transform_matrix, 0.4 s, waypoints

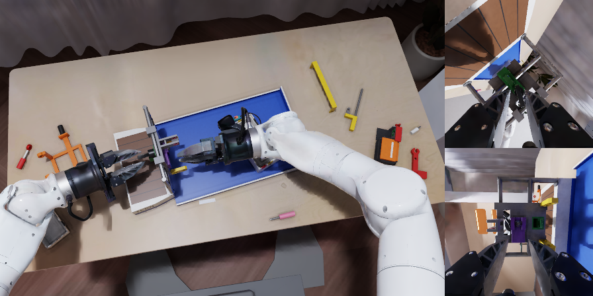R 440 67 142, -4 100 -1, 0 -1 -100, 38. L 456 181 145, 34 -92 -21, 74 12 66, 23. Camera 172 15 999, 31 -4 -95, -14 -99 0
right matrix: 0.999 -0.002 -0.045 0.440 0.045 -0.010 0.999 0.067 -0.003 -1.000 -0.010 0.142; gripper: 0.038
left matrix: 0.579 0.740 0.342 0.456 0.384 0.122 -0.915 0.181 -0.719 0.662 -0.214 0.145; gripper: 0.023

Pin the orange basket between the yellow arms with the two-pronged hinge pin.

right matrix: 0.999 -0.002 -0.046 0.440 0.046 -0.010 0.999 0.066 -0.002 -1.000 -0.010 0.142; gripper: 0.037
left matrix: 0.580 0.740 0.341 0.449 0.384 0.121 -0.916 0.201 -0.719 0.662 -0.214 0.150
